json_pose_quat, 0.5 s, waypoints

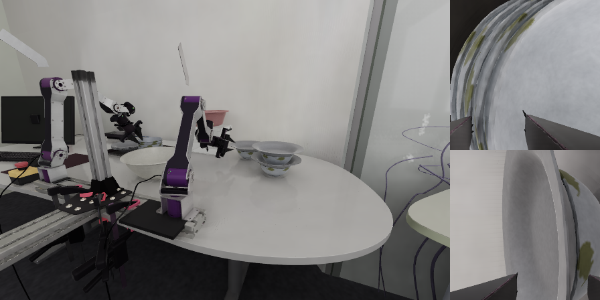R 580 -251 95, 80 -52 -32, -27 17 -95, 39. L 438 291 110, 56 -6 -83, 82 -9 56, 27. Camera -372 -583 348, 90 36 -27, 37 -93 0
{"right": {"position": [0.580, -0.251, 0.095], "rotation": [0.279, -0.388, 0.712, -0.514], "gripper": 0.039}, "left": {"position": [0.438, 0.291, 0.110], "rotation": [0.220, 0.710, 0.639, 0.197], "gripper": 0.027}}

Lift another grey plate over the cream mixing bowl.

{"right": {"position": [0.599, -0.261, 0.082], "rotation": [0.280, -0.390, 0.709, -0.516], "gripper": 0.000}, "left": {"position": [0.438, 0.291, 0.109], "rotation": [0.219, 0.710, 0.639, 0.197], "gripper": 0.028}}
